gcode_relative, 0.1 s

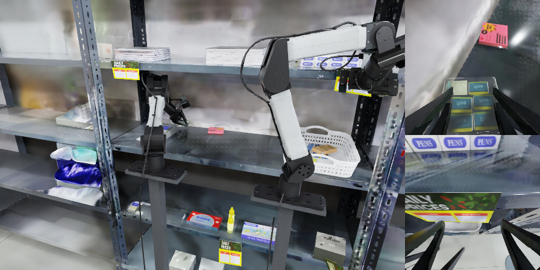R 195 -399 319, 83 1 -55, 1 -100 0, 98. L 519 350 34, 33 -63 -70, -89 -46 0, 64. Camera -729 -228 473, 88 33 -35, 36 -93 1

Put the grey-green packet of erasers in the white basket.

T2 G91 G1 X0.5 Y-0.3 Z0.5 A0.0 B-0.2 C-0.1 S23.5
